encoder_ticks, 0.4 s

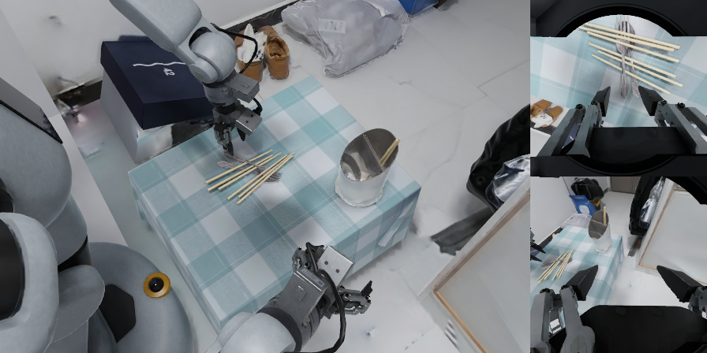R joints -104 45 56 126 45 -35 -6, 414 -341 259, 78 19 -60, 24 -97 1, 98. L joints -24 -64 97 -84 -77 40 8, 471 95 63, 5 -13 -99, -92 -38 0, 53. Camera 128 -492 1042, 30 41 -86, 81 -59 0
864,2559,2683,3484,2558,1652,1977,98,1773,1314,3156,1090,1174,2502,2142,53

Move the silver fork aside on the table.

864,2559,2683,3484,2558,1652,1977,98,1797,1261,3208,1152,1121,2451,2119,26
